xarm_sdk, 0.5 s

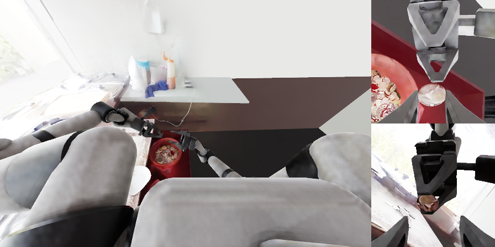R 405 131 71, 1 91 42, 71 -30 63, 45. L 404 184 86, -11 -83 -54, -77 -27 58, 24. Base. Camera 64 58 513, 70 0 -71, 0 -100 0
right.set_servo_cartesian([405.5, 130.6, 70.6, 56.7, -40.7, -157.7])
right.set_gripper_position(429)
left.set_servo_cartesian([403.6, 183.9, 86.3, 132.9, -37.3, -37.2])
left.set_gripper_position(224)
base.move(0.0, 0.0, 0.0)

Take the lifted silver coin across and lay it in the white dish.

right.set_servo_cartesian([405.5, 160.5, 84.7, 57.1, -39.5, -157.3])
right.set_gripper_position(436)
left.set_servo_cartesian([400.5, 186.8, 93.0, 127.1, -37.6, -30.2])
left.set_gripper_position(174)
